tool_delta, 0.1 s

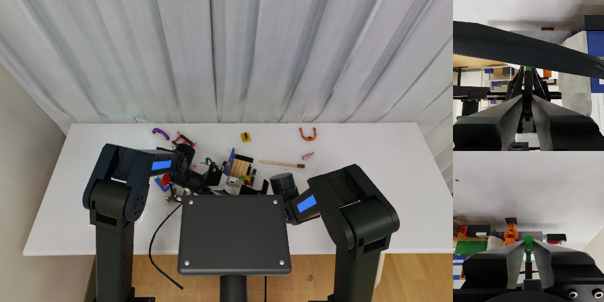R 50 805 281, -71 68 21, -28 0 -96, 12. L 3 752 295, 85 47 -23, 27 -1 96, 11. Camera 852, 0 85 52, 100 0 0

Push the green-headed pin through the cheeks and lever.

R498501502500500500488 L500500500500500500489
